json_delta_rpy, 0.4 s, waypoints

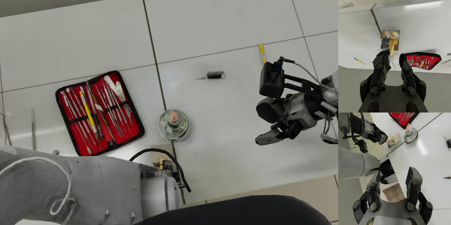R 329 -210 201, -5 74 -67, 79 -38 -48, 72. L 294 16 86, 28 -10 -96, 10 99 -7, 24. Camera 184 10 967, 27 -5 -96, -20 -98 0

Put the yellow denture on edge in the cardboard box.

{"right": {"position": {"x": -0.2, "y": 0.1, "z": 0.0}, "rotation": {"roll": 0.1, "pitch": 0.0, "yaw": 0.0}, "grip": 0.59}, "left": {"position": {"x": 2.2, "y": -1.3, "z": 63.3}, "rotation": {"roll": -0.3, "pitch": -0.4, "yaw": 0.0}}}
